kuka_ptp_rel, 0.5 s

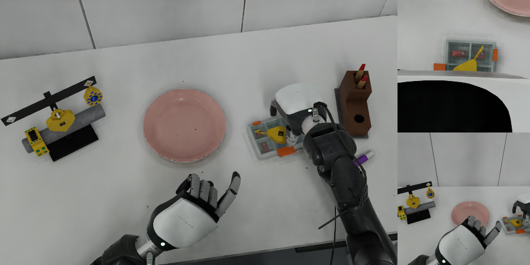R joints -28 -21 10 -11 -72 10 68, 498 -203 75, -7 34 -94, 98 22 1, 69, tips -63 107 176, -56 199 166, -41 122 106, -58 127 97, -85 124 93. L joints -14 27 -47 -31 99 6 17, 324 -26 234, 78 -56 -28, -17 -62 76, 61, tips -4 111 189, -5 194 181, 5 124 115, 23 129 113, 45 130 116. Camera -3 63 1093, 45 -7 -89, -14 -99 0

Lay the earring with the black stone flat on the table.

R: PTP_REL {A1 1.82, A2 0.53, A3 0.10, A4 1.25, A5 -0.38, A6 -0.76, A7 -2.89}
R: GRIP(66.3)
L: PTP_REL {A1 0.02, A2 -0.05, A3 0.08, A4 -0.02, A5 0.01, A6 -0.08, A7 0.14}
L: GRIP(68.5)
